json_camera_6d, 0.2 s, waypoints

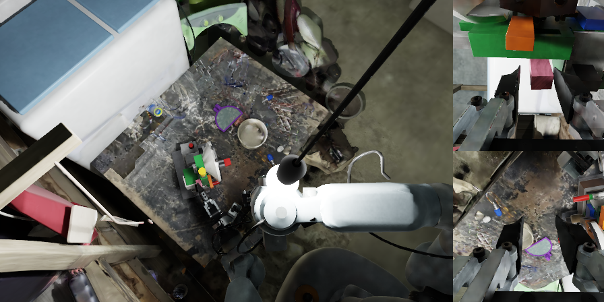R 81 121 795, -4 7 100, -99 9 -4, 29. L -87 118 920, -53 -80 28, 2 32 95, 31. Camera 1099, 0 -33 -94
{"right": {"position": [0.081, 0.121, 0.795], "rotation": [0.094, 0.993, -0.066, -0.995, 0.091, -0.044], "gripper": 0.029}, "left": {"position": [-0.087, 0.118, 0.920], "rotation": [0.849, -0.504, 0.159, 0.015, 0.325, 0.946], "gripper": 0.031}}

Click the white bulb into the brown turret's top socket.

{"right": {"position": [0.082, 0.121, 0.797], "rotation": [0.091, 0.994, -0.067, -0.995, 0.088, -0.040], "gripper": 0.031}, "left": {"position": [-0.086, 0.119, 0.919], "rotation": [0.848, -0.505, 0.158, 0.017, 0.325, 0.946], "gripper": 0.031}}
